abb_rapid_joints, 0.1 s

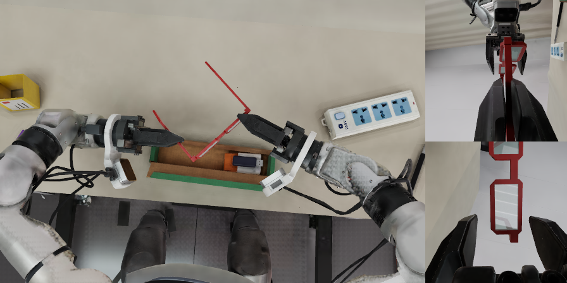R joints -99 -71 119 -6 -21 -20 -43, 306 -41 180, 36 93 -10, -17 17 97, 45. L joints -76 67 -100 20 51 -45 79, 259 67 163, 3 -98 17, 17 -17 -97, 5. Camera 132 -12 852, 19 3 -98, 14 -99 0
T_ROB_R: MoveAbsJ [-99.2,-70.9,119.2,-5.9,-20.5,-20.0,-43.1], vmax, fine, tool0;
T_ROB_R: g_MoveTo 45.3;
T_ROB_L: MoveAbsJ [-75.5,66.5,-99.9,19.9,50.6,-45.5,78.7], vmax, fine, tool0;
T_ROB_L: g_MoveTo 5.4;

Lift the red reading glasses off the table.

T_ROB_R: MoveAbsJ [-99.2,-70.0,118.8,-5.6,-19.6,-19.4,-42.7], vmax, fine, tool0;
T_ROB_R: g_MoveTo 44.2;
T_ROB_L: g_MoveTo 0.0;
